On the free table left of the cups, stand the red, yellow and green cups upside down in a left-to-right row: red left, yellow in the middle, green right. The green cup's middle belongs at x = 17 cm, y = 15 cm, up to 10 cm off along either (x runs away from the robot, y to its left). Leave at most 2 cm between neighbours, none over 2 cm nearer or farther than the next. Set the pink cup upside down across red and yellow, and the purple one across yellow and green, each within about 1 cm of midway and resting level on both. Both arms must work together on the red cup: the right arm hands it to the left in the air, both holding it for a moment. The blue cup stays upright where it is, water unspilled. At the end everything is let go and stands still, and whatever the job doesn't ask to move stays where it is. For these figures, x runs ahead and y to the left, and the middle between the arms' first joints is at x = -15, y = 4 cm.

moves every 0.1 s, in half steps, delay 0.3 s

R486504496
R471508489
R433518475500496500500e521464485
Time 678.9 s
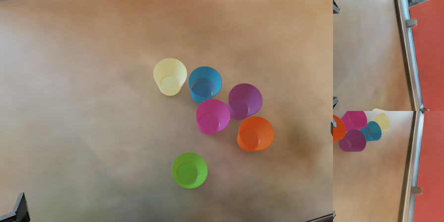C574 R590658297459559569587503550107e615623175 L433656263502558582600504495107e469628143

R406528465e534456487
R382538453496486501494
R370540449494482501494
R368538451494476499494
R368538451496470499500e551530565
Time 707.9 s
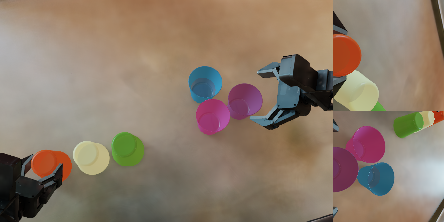C574 R554690311431571516522500598100e646619244 L441697277520571567596500471060e418616166

R494504501 L500502500
R487508504 L500506500
R481524505 L500514500
R477536504 L502520500
R480538501 L502520500
R488534500 L500516500
R496524499498500500492 L500510500
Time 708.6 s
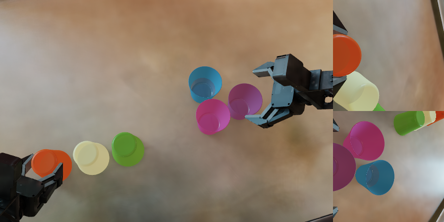C574 R551693313431571517522499597100e644622245 L441698277520571568596500471060e418617166

R499516496498500500492 L500506498
R500506498500498500472 L500502498500500500524
R500504498498498500476 L500502498500500500524
R500502498498500500485 L500502500500500500518
R500500498500500500492 L500502498500500500505
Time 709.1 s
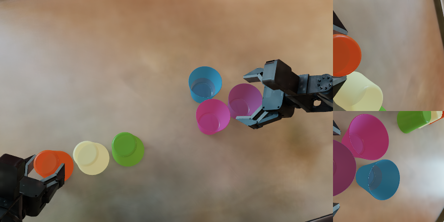C574 R549700313431571516522499597089e640627245 L441701278520571568596500471062e419619167

R500484498500500500492 L502488498
R500470498500500500492 L502472500
R500428502 L509436506
R498396502 L517408511
R493372507 L535392522
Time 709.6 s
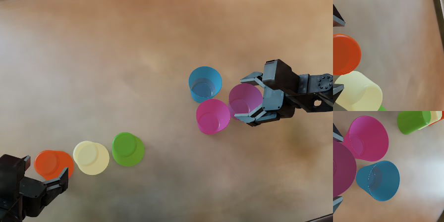C574 R549699312431571515522500598079e640627245 L441700277520571568596500472082e419618166

R489364508500500502490e512474514 L548390530
R480386509485512518490e494510497 L563396538502500488500e500528526
R472408510470524536490 L572402546504496476500e508550540
R479442507461530540490 L566422547504490460500
R482460509461532540490 L559440540502488448500
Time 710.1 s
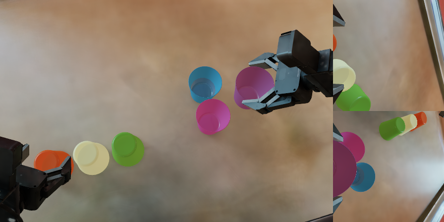C574 R547671313430570514524505597079e645620247 L450677281521572567596497472082e417615167

R481472505459534540490 L546460531499484443500
R481476505459532540490 L542466529499484443500
R479480503459532540490 L540474527499484443500
R477482503459532540490 L539476524499484443500
R474484500459532542490 L539480522499484443500
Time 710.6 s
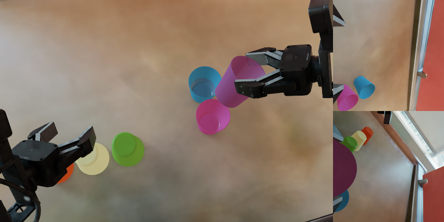C574 R540658313412545515539549578079e636633240 L466661290542558570588457482082e422627172

R474486500459532542490e414554440 L537482520499484443500e565548496
R468490497459530540490e413546436 L540484518497484441500e572546495
R462488496459530542490 L539484520497484441500
R453490493457532542490 L541486521499484441500
R443494489457530540490 L543488521499484443500
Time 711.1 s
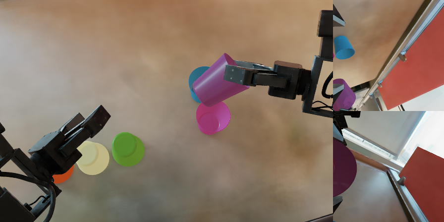C574 R533653314406519530531586542079e618647226 L477655295556532577556417494082e436639172

R430494483466524535490e447500437 L542492517498488451500
R422494480476518527490e465494450 L541494512497490457500
R435498474486506514490 L535498510498494471500
R456494483495500507490 L531500507499498484500
R483496495e512498502 L514500504e494498501
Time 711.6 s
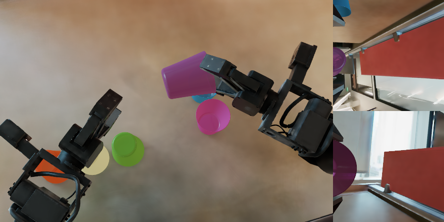C574 R520651313414502551505600504079e598652210 L487651301554505584511401499082e453647171

R494496497e519498505 L504500503e486496500
R499498496
R498494498
R500496500
hold
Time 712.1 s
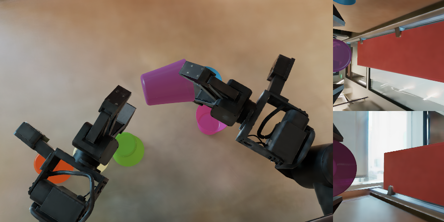C574 R512651310415501552500600500079e596651207 L491651302553500585500400500082e458648171

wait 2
L510500504
L519500505
Re535496510 L533500509
Re546494515 L545498513e505506509
R497502495 L543496511e496504510
L540498506
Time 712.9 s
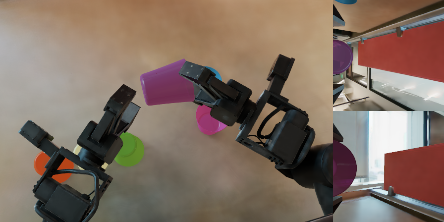C574 R512650310415500552500600500079e597651208 L494651302553500585500400500082e459649172

Re544492517 L526498504502500502491
Re553490523 L514498504502498500491
R497502495 L506498503500500500471e479496503
L502500500500500500475e471494504
Re528494513 L502500498500500500484
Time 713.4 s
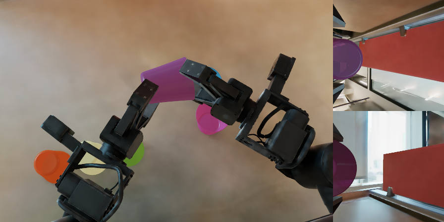C574 R512650311415500552500600500079e604650210 L503651305553500585500400500078e460650174

Re528494513 L502502498498500500491
R500500498500500500522 L502502500500500500491
R502500498500500500522 L502502500500500500491
R518502503500500500516 L486502496
R531506507e541486510 L471500491e471488491
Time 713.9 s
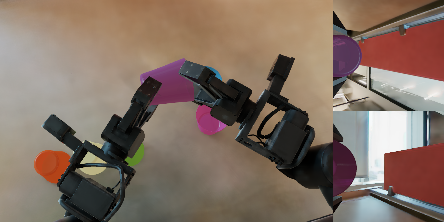C574 R512651310415500552500600500080e609649212 L503650305552500585500400500060e457649174

R559524509504500486500e565474512 L445504479499504516490e440474484
R578538504510496475500 L426510468501508531490
R571544501518494460500 L432510469503510547490
R551548496522492449500 L448514472501514557490
R532542491525488447500 L462510474503516559490
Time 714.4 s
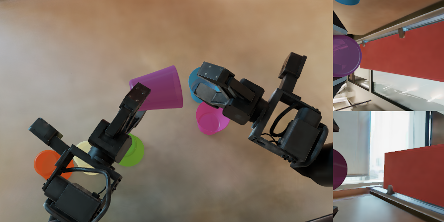C574 R520652310414502551504600503099e616646214 L496651302554504584507400500060e449646173

R526540490525488445500 L463512478503516561490
R520538489525488447500 L471512479503516559490
R516536488526488449500 L473512480505516559490e454464509
R512538486524488449500e519486521 L477514478503516559490
R508538485524488449500 L476514482503516559490
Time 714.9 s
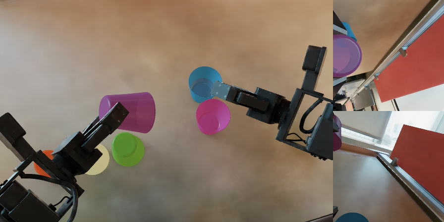C574 R530664309417532546547585525099e630639219 L484656295556532577555417495060e430634172

R504536486526486449500 L480516483503516559490
R502538486526486449500 L480518483505516559490
R500540486524486449500 L485524481503518557490
R499544484524486451500 L485530481501516557490
R498544488521488459500 L488540484503514547490
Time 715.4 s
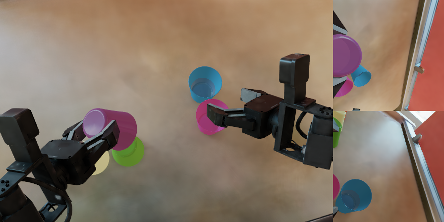C574 R534674306433556548574549545099e634636224 L477661290542556571587454485060e420626175

R496546485518490464500 L494550485502512537490
R495538491511492480500 L498546490499506518490
R493530491503496492500 L503532494
R500518498e495504495 L500516500
R500506498 L502506498
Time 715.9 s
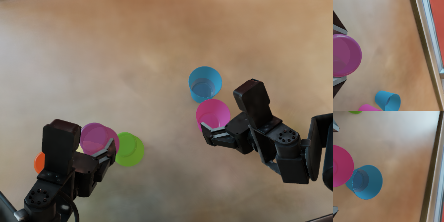C574 R535687303456570556580503560099e631639231 L473672285520571568596499472060e414622181

hold
hold
hold
hold
hold
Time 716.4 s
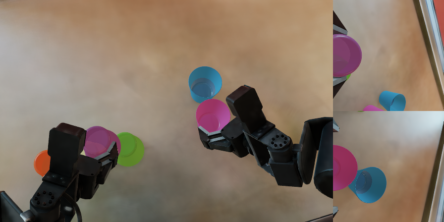C574 R534690302458571557580500560099e629640231 L473675285520571567596500471060e415623181

hold
hold
hold
hold
R495506505 L500504500
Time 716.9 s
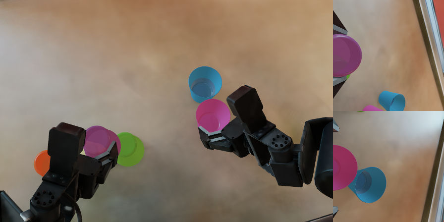C574 R534690302457571557580500560099e630640231 L473675285520571568596500471060e415623181

R491510509 L500508500
R485520516 L500516500
R483532520 L502522498
R488536514 L503520496
R493532507 L503518496
R497522504500500500492 L500512498
R498514502500500500492 L500508498
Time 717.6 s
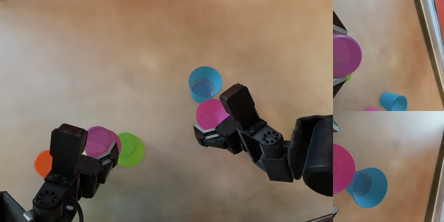C574 R532696305457571556580500560099e627642233 L473678285520571568596500471060e415624181

R498504502500500500472 L500504500500500500524
R498500502500500500477 L500502498500500500524
R499498504500500500485 L500500498500500500518
R500498502500500500492 L500500500500500500505
R498484502502500500492 L502484500
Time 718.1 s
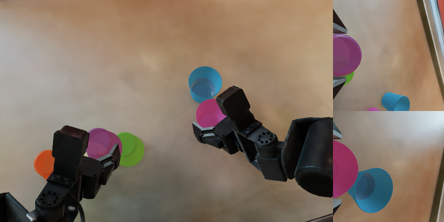C574 R532700305457571556580500560082e625643233 L473680285520571568596500472071e416624181

R498468502502500500492 L502468502
R497438506494504515490 L507430517
R496416510487506528490 L511404530
R499422516484510540490 L517406543506494475500
R496438514480514550490e501500454 L519426544504488450500
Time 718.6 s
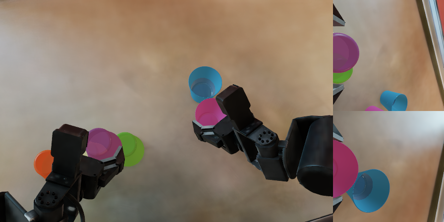C574 R531696305456571555580503560078e626642232 L474676285521572567596499472083e416624181

R500454512478516551490e492506446 L510460528499482443500e535530469
R496460510475514553490 L506474523499482441500e547536457
R498468512474514551490 L510484516498482437500
R496468512474516551490 L508488515495480439500
R492468511476516551490 L510490514495482439500
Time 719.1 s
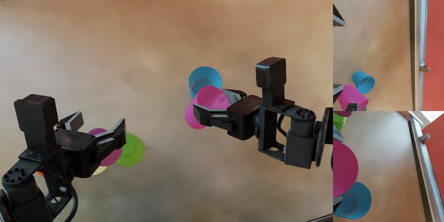C574 R528679306433557547574547549078e627642224 L479658293539560570592466479083e420630183

R489468508476514551490 L510490514497482439500
R485466508474514551490 L510492514495482439500
R482462509474514553490 L514492512496484437500
R474454508475514553490e445522473 L518494513498484437500
R468450509476514551490e443522475 L520496513495482439500
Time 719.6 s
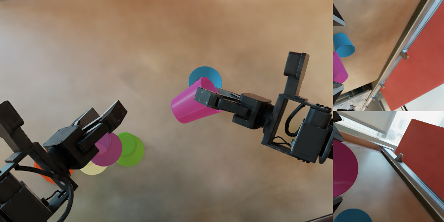C574 R524669308416530546545586525078e621644216 L483653297555534576560420492083e434638174

R461442506479510541490 L524496512496486447500
R455442503485506530490 L527498510497488455500
R463452502493504517490 L525500510496492471500
R473466502499502508490e506502515 L525500506499496484500
R488482502e520498517 L514500504499498492500
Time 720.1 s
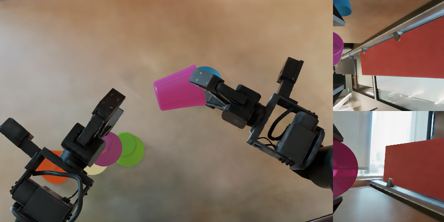C574 R518658310414506551508600503078e610648211 L487650300555507583515401498083e449645171

R493492495 L504500501
R498496498 L500500500
hold
hold
hold
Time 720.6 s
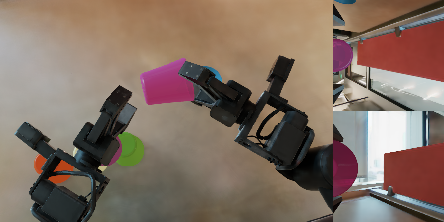C574 R512651310415500553500600500078e608649212 L492650302552500585500400500083e456647171

L508500503
L517500507
L535500512
Re522494516 L545500513
Re526494516 L543498511e500506514
L535498510e490504513
L528498504502502502490
